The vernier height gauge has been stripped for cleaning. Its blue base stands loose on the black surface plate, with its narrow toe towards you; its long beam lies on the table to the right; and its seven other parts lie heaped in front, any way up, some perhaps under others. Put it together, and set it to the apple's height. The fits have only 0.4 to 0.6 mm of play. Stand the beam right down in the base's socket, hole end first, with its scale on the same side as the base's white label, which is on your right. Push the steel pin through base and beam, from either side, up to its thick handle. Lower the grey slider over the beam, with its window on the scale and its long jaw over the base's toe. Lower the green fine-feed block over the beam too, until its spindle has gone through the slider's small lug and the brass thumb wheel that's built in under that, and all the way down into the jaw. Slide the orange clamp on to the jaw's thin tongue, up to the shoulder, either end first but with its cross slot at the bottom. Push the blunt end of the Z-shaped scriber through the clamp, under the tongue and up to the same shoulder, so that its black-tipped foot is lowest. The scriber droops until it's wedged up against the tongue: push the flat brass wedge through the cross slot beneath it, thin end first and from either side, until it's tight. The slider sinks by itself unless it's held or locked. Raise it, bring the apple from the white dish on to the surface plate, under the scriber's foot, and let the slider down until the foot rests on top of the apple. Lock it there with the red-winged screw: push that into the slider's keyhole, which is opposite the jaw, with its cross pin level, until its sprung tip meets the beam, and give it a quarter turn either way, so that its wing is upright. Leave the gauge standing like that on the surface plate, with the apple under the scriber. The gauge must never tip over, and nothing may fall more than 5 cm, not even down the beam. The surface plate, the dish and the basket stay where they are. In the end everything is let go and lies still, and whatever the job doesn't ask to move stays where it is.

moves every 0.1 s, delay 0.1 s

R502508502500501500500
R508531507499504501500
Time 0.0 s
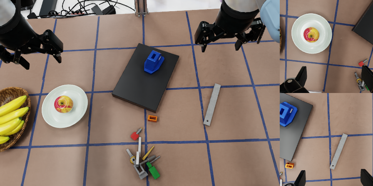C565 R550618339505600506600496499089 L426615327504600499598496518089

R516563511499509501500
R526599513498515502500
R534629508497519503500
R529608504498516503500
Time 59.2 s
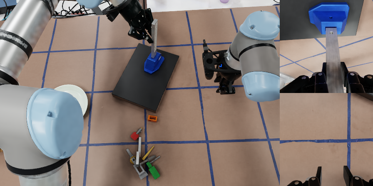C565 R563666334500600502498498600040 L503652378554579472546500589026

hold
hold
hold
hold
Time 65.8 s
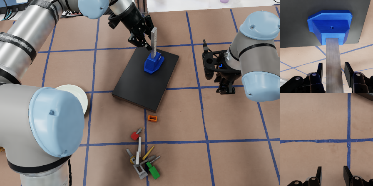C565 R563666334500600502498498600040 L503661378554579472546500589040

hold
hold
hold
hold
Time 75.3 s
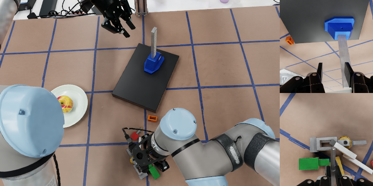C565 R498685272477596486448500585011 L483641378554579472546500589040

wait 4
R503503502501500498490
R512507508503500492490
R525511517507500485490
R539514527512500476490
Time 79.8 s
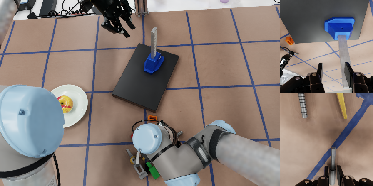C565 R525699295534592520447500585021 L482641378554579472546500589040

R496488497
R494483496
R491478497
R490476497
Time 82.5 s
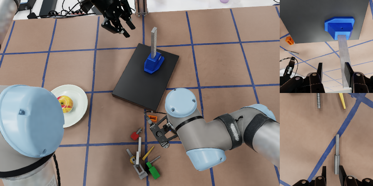C565 R529691295507600494447509584024 L482641378554579472546500589040

R512483516494502529500
R508487512497502520500
R505492507499501512500
R503496503499501506500
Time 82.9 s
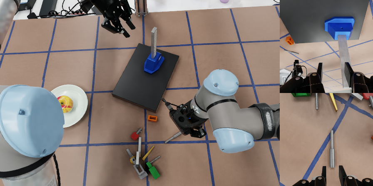C565 R532687299482597487447502585024 L482641378554579472546500589040

R501499501
hold
hold
hold
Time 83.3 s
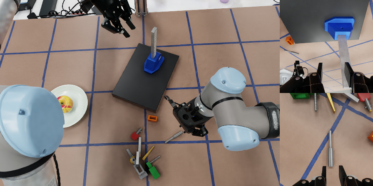C565 R532686299478597486448500585024 L482641378554579472546500589040

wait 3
R499506499500500500506
R498512498500500500506
R497517497501500500506
R497515497500500500506
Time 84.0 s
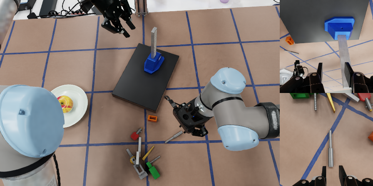C565 R532687299478597486448500585026 L482641378554579472546500589040

R496517497
R495518497
R495520497
R494522496
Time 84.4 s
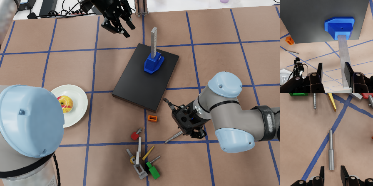C565 R531691299478597486448500585030 L482641378554579472546500589040

R494522496
R495519496
R496515497
R497511498
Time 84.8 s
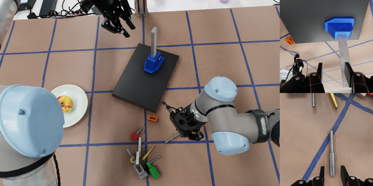C565 R530696298478597486448501585030 L482641378554579472546500589040

R497508498
R498506499
R498505499
R498505499
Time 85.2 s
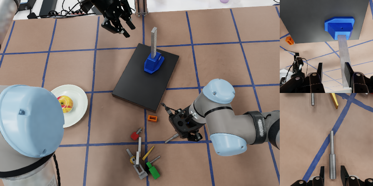C565 R530699298478597486448501585030 L482641378554579472546500589040

R498504499
R498503499
R499502499501500500470
R499501499501500500470
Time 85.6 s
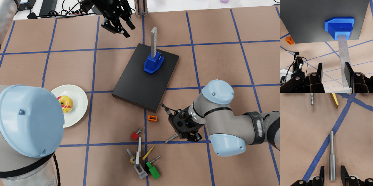C565 R529700297478597486448501585030 L482641378554579472546500589040

R499500499501500500470
hold
R500499500500500500484
R500499500500500500489
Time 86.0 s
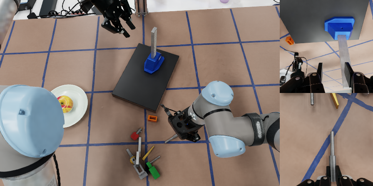C565 R529700297478597487448500585012 L482641378554579472546500589040

R501499500500500500489
R501499500500500500489
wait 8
R499494500
R499488500
R499482500
R499478501
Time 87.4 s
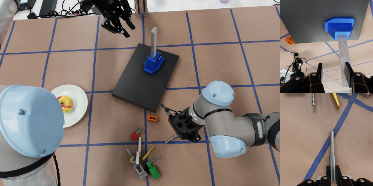C565 R529699297478597486448500585012 L482641378554579472546500589040

R499476501
R499475501
R499478501
R499484501
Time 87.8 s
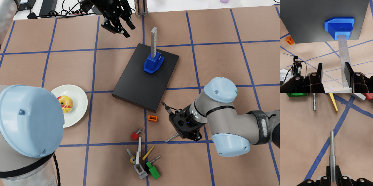C565 R529694297478597486448500585012 L482641378554579472546500589040

R499490501
R499494501
R499497501
R499498501
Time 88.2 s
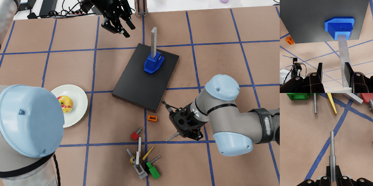C565 R529691297478597486448500585012 L483641378554579472546500589040

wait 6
R500499503499501500490
R499497514497506500490
R497493529495512501490
R496490548492520501490
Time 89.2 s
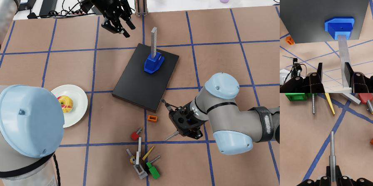C565 R529690298478597486449500586012 L482641378554579472546500589040

R495487567489528501490
R495485583486535501490
R496484595483540501490
R498485603481544501490
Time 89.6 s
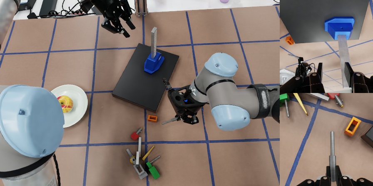C565 R527686316473595483472509596012 L482641378554579472546500589040

R500487607479546501490
R503490607478547501490
R505493602478545500490
R507496593479542500490
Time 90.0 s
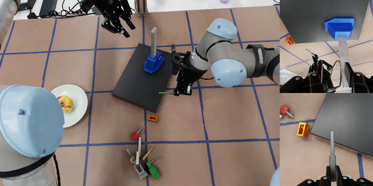C565 R526682341465591479509525596012 L483641378554579472546500589040

R508498581481537500490
R508500566483531500490
R507501548487523500490
R505502531491515500490
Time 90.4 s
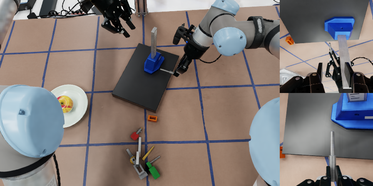C565 R528681358460589477534538586012 L482641378554579472546500589040

R503502518495509500490
R502502509497505500490
R502502504
R502502502
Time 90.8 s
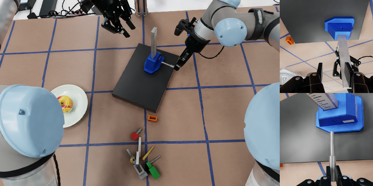C565 R528681364457587476542542580012 L482641378554579472546500589040

R501503501
R501502500
R501502500
hold
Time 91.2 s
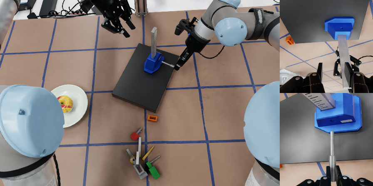C565 R528682365457587476543543579012 L482641378554579472546500589040

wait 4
R497500501
R495500502
R493500503
R492500504
R492499504
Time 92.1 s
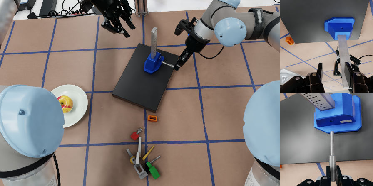C565 R528682365457587476543543579012 L482641378554579472546500589040

R492499504
R492499503
R493500503
R493500502
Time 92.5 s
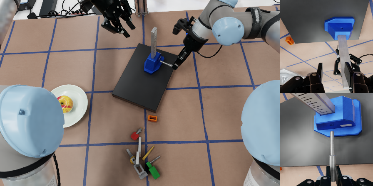C565 R526682366457587476543543579012 L482641378554579472546500589040

R495500502
R495500502
R496500502
R496500502
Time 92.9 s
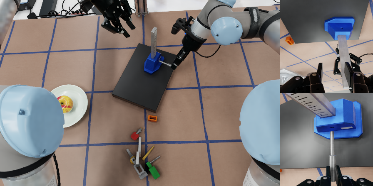C565 R525682366457587476543543579012 L482641378554579472546500589040

R496499502
R497499501
R497499501
R497499501
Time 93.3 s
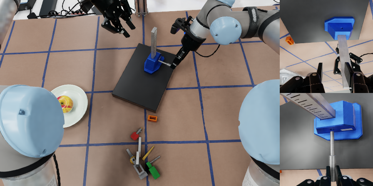C565 R525682367457587476543543579012 L482641378554579472546500589040

R497500501
R497500501
R497500501
R497500501
R497500501
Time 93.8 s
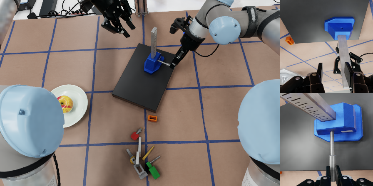C565 R524682367457587476543543579011 L482641378554579472546500589040

R498500501
R498500501
R497500501
R497500501
R498500501
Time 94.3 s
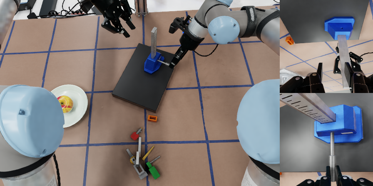C565 R523682367457587476543543579012 L482641378554579472546500589040

hold
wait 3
R497500502
R494500503
R492500505
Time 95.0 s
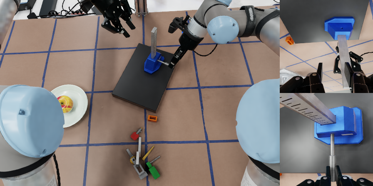C565 R522682368457587476543543579012 L482641378554579472546500589040

R490500505
R492500505
R492500505
R492500504
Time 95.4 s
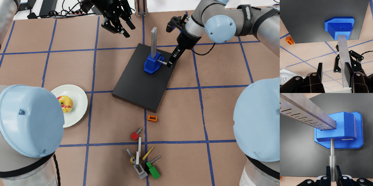C565 R520682369457587476543543579012 L482641378554579472546500589040

R492500504
R493500504
R493500504
R494500504
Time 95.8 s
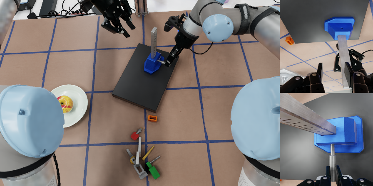C565 R519682370457587476543543579012 L482641378554579472546500589040

R494500503
R495500503
R496500502
R496500502
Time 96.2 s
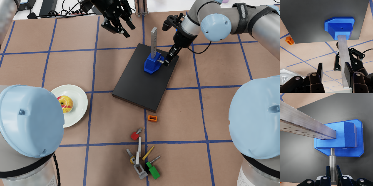C565 R517682370457587476543543579012 L482641378554579472546500589040

R497500502
R496500502
R496500502
R496500502
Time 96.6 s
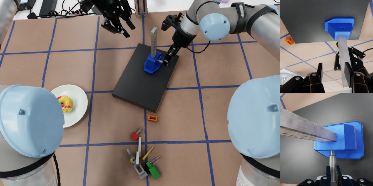C565 R516682371457587476543543579012 L482641378554579472546500589040

R497500502
R497500502
R497500502
R497500502
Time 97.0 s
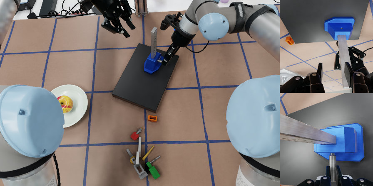C565 R515682371457587476543543579012 L482641378554579472546500589040

R497500501
R497500501
R497500501
R498500501
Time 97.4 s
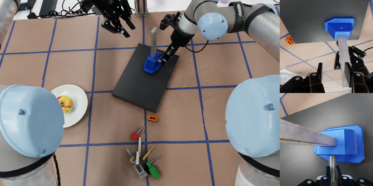C565 R515682372457587476543543579012 L482641378554579472546500589040

hold
hold
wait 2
R500499501500500500514
R500499501500500500514
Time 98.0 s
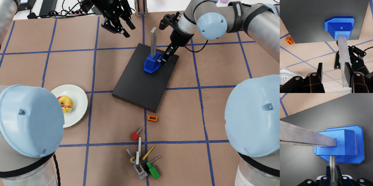C565 R514682372457587476543543579012 L482641378554579472546500589040

R500499501500500500514
R500499500500500500514
R501500500500500500508
hold
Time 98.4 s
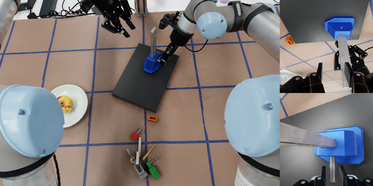C565 R514682372457587476543543579025 L482641378554579472546500589040

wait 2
R521484497503499497500
R564451489507498491500
R605418477512496484500
R596424478511497486500
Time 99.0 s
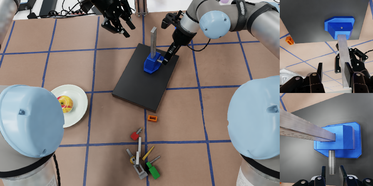C565 R520678372460589477543540581025 L482641378554579472546500589040

R592427474510497486500
R562451480506498490500
R540469486504499493500
R522482491502499496500
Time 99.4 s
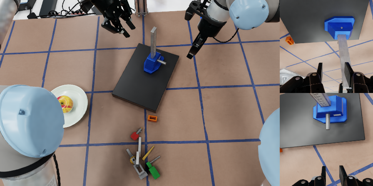C565 R541661367470594484545528585025 L482641378554579472546500589040

R511491495
R505495498
R502497499
R501498500
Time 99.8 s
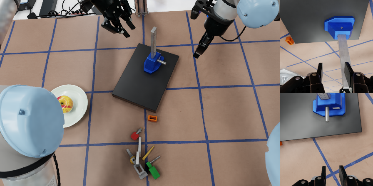C565 R545658365473595485545526585025 L482641378554579472546500589040

hold
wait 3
L501501496500502501500
L503503484501508502500
L506506467503517504500
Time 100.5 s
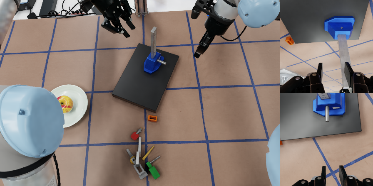C565 R546658365473595485545526585025 L482641378554579472547500588040

L508508446504528507500
L508509427505539508500
L505509413504548509500
L501507404503555509500
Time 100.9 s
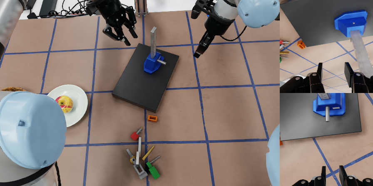C565 R546658365473595485545526585025 L484643367543583464564500577040

L495503402501558508500
L490500405500558507500
L487496415498555506500
L486495429497547504500
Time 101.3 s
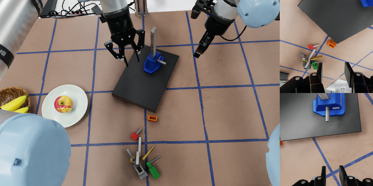C565 R546658365473595485545526585025 L484644341514586450594505535040

L488494447497536503500
L491496465497524502500
L495497480498514501500
L497498489499507501500
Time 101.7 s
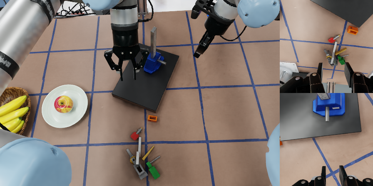C565 R546658365473595485545526585025 L481643330498585447599508509040

L499499495500504500500
L500499497
hold
hold
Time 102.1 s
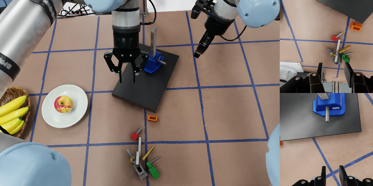C565 R546658365473595485545526585025 L481643328495584446600508504040

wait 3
L502504497499502501500
L509514487498511501500
L517530471496525502500
L527548453493541503500
